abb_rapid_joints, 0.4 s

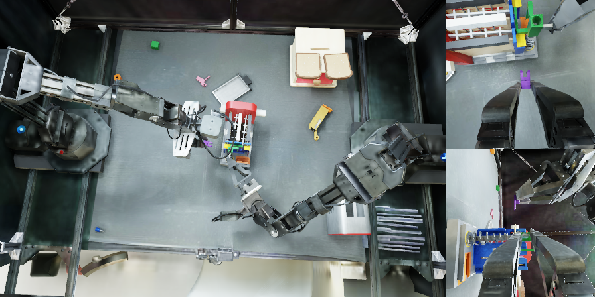R joints 35 38 16 -93 89 55, -67 -5 114, 78 63 2, -2 -1 100, 10. L joints 0 -2 33 -7 31 13, -12 71 112, -8 -47 -88, -99 14 2, 11. Camera -277 1 1035, 26 2 -97, 4 -100 -1
T_ROB_R: MoveAbsJ [35.0,38.4,15.5,-93.1,89.5,55.1], vmax, fine, tool0;
T_ROB_R: g_MoveTo 9.8;
T_ROB_L: MoveAbsJ [0.3,-2.3,33.3,-7.0,31.0,12.5], vmax, fine, tool0;
T_ROB_L: g_MoveTo 11.3;

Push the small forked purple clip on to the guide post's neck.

T_ROB_R: MoveAbsJ [35.2,39.0,15.3,-92.0,88.6,55.2], vmax, fine, tool0;
T_ROB_R: g_MoveTo 0.0;
T_ROB_L: g_MoveTo 0.0;
